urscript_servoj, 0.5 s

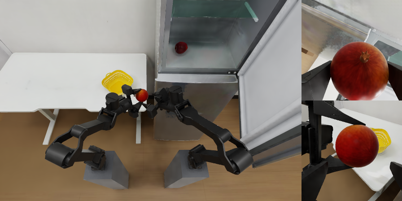R joints 29 70 36 8 -25 -4, 288 -11 277, 52 76 -40, 79 -60 -12, 86. L joints -23 76 24 41 25 -111, 314 33 273, 65 -74 -17, 42 16 89, 66. Camera -161 8 964, 54 -3 -84, -2 -100 3
servoj([0.4977, 1.2172, 0.6316, 0.1342, -0.4295, -0.0712]) # right
rq_move(1) # right
servoj([-0.4091, 1.3200, 0.4206, 0.7143, 0.4436, -1.9333]) # left
rq_move(60) # left

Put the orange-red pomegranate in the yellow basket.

rq_move(0) # right
servoj([-0.3926, 1.4066, 0.5539, 0.6111, 0.3998, -1.7955]) # left
rq_move(81) # left
